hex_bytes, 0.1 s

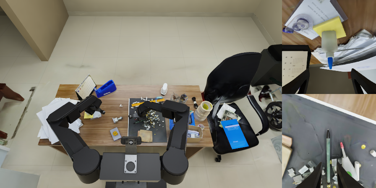R -11 1211 531, -17 98 -5, -33 0 94, 24. L -419 1130 588, -56 81 20, -34 -1 -94, 68. Camera 1263, 0 84 54, 100 0 0

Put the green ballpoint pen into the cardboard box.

7F77FD839800800800C158008008008008008004F1
